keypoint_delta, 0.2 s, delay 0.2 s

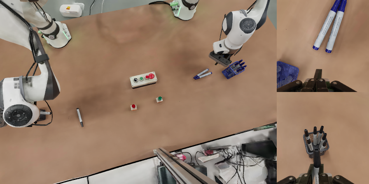R -555 737 95, -52 84 14, 6 -13 99, 13. L 538 865 451, 13 99 -1, -73 10 68, 0. Camera 951, 0 96 27, 100 0 0

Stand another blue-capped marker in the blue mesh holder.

R486501505488491509489497483 L504506500482500508484502497
